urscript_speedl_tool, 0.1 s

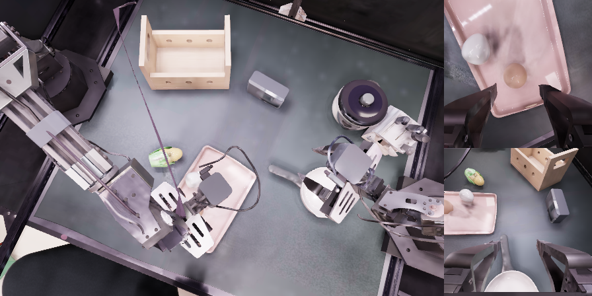R 184 566 94, -56 68 47, 56 -11 82, 54. L -58 647 -4, 14 98 10, 63 -1 -77, 54. Camera 708, 1 98 22, 100 -1 0

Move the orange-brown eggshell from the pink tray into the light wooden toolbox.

speedl(in_tool([0.000, 0.000, 0.000, 0.00, 0.00, 0.00]), a=5) # right
rq_move(0) # right
speedl(in_tool([-0.007, 0.000, 0.072, 0.00, 0.00, 0.00]), a=5) # left
rq_move(0) # left
